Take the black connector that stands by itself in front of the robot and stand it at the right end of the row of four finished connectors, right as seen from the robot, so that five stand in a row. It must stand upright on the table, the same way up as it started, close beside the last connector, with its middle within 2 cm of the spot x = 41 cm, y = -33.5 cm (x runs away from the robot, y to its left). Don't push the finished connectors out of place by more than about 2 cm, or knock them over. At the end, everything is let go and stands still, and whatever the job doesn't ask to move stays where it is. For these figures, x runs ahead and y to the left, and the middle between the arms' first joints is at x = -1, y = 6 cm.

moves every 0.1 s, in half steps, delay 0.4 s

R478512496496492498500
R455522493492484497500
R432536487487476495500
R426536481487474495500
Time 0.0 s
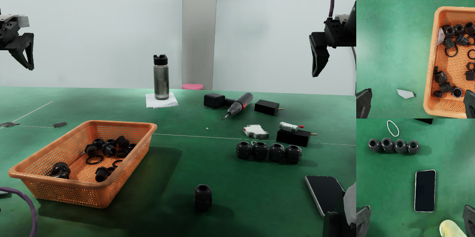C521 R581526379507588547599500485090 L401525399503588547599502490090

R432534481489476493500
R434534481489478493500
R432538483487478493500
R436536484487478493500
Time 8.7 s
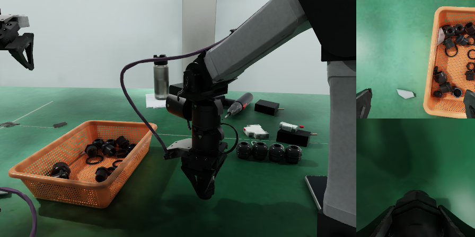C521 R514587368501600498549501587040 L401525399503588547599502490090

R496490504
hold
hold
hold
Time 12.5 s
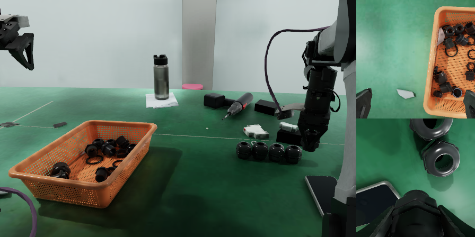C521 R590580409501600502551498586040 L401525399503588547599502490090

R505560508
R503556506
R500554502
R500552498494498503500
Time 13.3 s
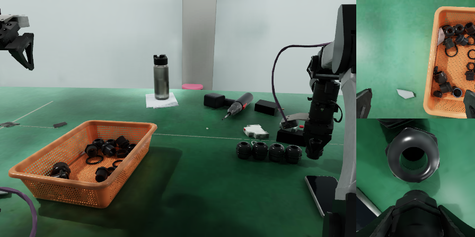C521 R596589413501600502551498586040 L401525399503588547599502490090

R497542490492500505500
R497536490494500505500
R497534490494500505500
R497534488494500505500
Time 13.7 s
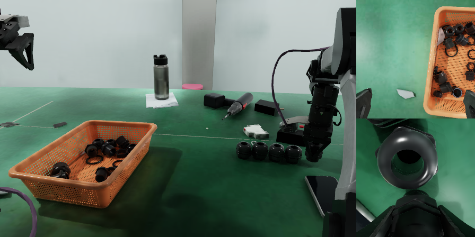C521 R596591414501600502550498587040 L401525399503588547599502490090

R495534488492500505500
R495530488492500505500
R495518494
R496506496
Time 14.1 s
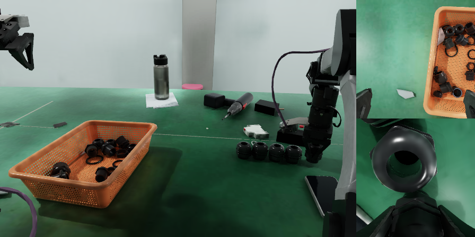C521 R596592414501600502550498587040 L401525399503588547599502490090

R496504498
R496504498
R496504498
R496504498
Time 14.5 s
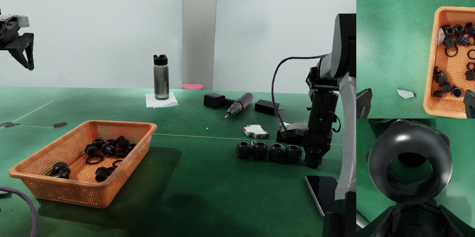C521 R596595413500600499550501586040 L401525399503588547599502490090

R496504498
R496504498
R496504498
R496504498
R498504498
R498504498
R498504498
R498504498
R498504498
R498504498
R498504498500500500522
R500504498500500500522
R502500500500500498514
R509484509504500496500
R509478511505500493500
R511480511505500493500
R509446511506500495517
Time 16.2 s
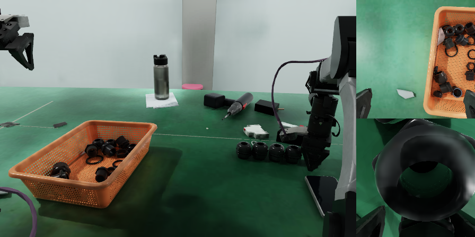C521 R595598411497600496550504586060 L401525399503588547599502490090

R509412509506500495517
R506374495504500496520
R499350474500500496512
R497382466498500498507
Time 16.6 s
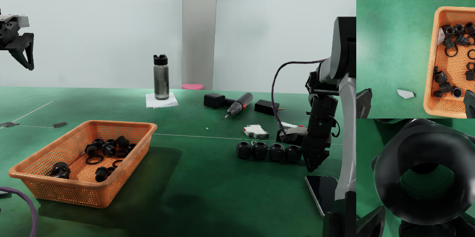C521 R595598412498600497550504586064 L401525399503588547599502490090

R495428466
R493474469492500501500
R496494476490500501500
R498496482494500501500
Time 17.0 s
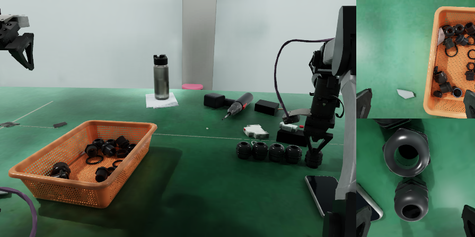C521 R596582414500600502550499586088 L401525399503588547599502490090

R501496486
R501496490
R501496492
R501496494
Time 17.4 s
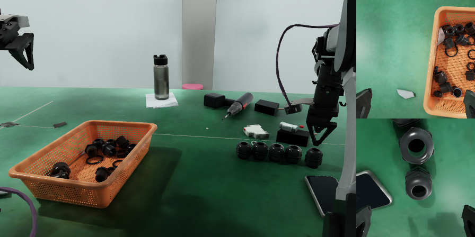C521 R595577412499600500550501586088 L401525399503588547599502490090

R502496496
R502496498
R500494500
R500496500
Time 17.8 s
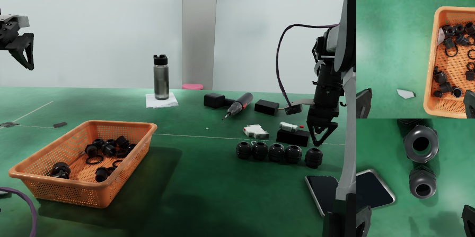C521 R595577411499600499550502586088 L401525399503588547599502490090

hold
hold
hold
hold
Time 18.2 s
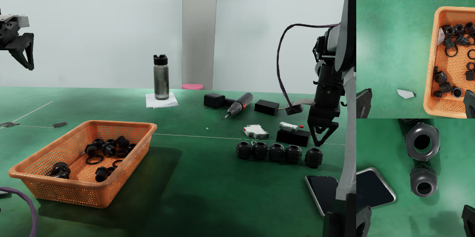C521 R596576410499600499550502586088 L401525399503588547599502490090

hold
hold
hold
hold
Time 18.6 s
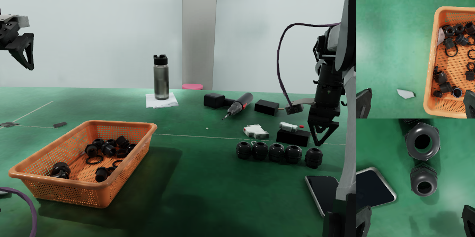C521 R596576410499600499550501586088 L401525399503588547599502490090

hold
hold
hold
hold
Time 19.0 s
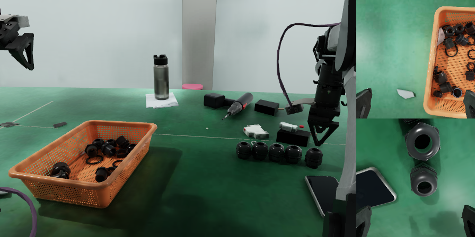C521 R596576410499600499550501586088 L401525399503588547599502490090

hold
hold
hold
hold
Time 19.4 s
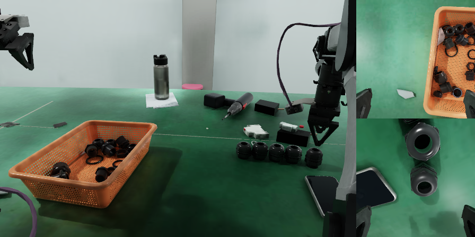C521 R596576410499600499550501586088 L401525399503588547599502490090

done
